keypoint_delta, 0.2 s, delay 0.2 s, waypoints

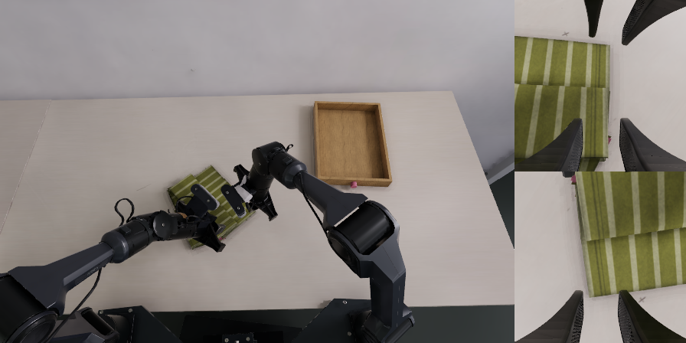R -33 810 319, -23 97 -9, -56 -5 82, 27. L -116 795 258, 45 84 30, 69 -12 -71, 28. Camera 887, -1 89 46, 100 1 0

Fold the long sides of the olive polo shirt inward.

R491511508516500495512504481 L506510503497500501503500495
